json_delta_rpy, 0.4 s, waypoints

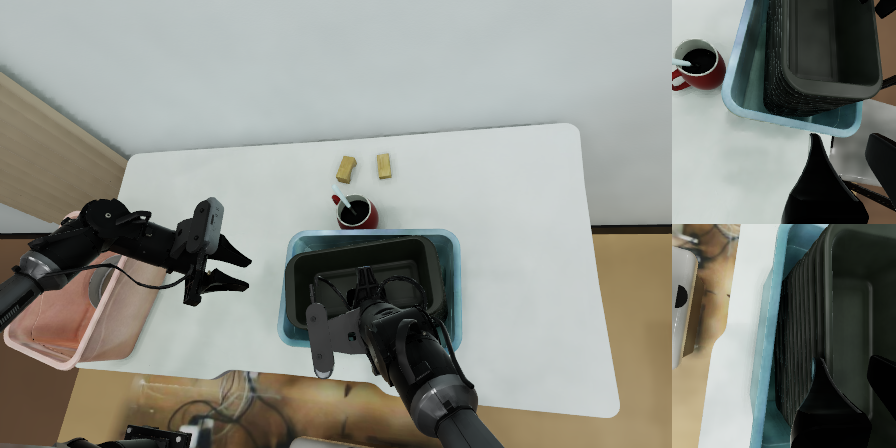R 246 -81 245, 24 38 -89, 94 15 32, 37. L 299 114 283, -10 -59 -80, -96 -15 23, 37. Camera 145 -218 880, 35 27 -90, 7 -96 -26

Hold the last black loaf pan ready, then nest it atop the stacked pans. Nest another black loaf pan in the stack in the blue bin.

{"right": {"position": {"x": -9.3, "y": -5.7, "z": 21.4}, "rotation": {"roll": -0.1, "pitch": 0.3, "yaw": -0.4}, "grip": 0.38}, "left": {"grip": 0.38}}
